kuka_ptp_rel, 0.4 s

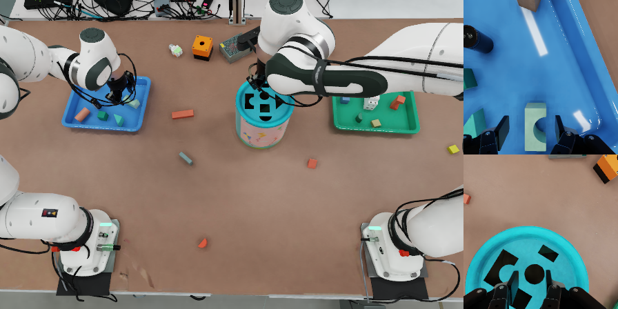R joints 23 12 24 -109 -10 127 20, 449 -81 247, 12 4 -99, 53 -85 3, 39. L joints -2 19 -6 -131 16 150 -83, 529 470 45, 3 9 -100, 88 -47 -1, 62. Camera -98 3 1024, 36 2 -93, 1 -100 -2

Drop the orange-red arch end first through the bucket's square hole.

R: PTP_REL {A1 -2.56, A2 -5.74, A3 -1.74, A4 -5.76, A5 3.08, A6 0.75, A7 -2.16}
R: GRIP(39.0)
L: PTP_REL {A1 -0.10, A2 0.66, A3 0.18, A4 0.18, A5 0.26, A6 0.48, A7 -0.20}
L: GRIP(61.3)
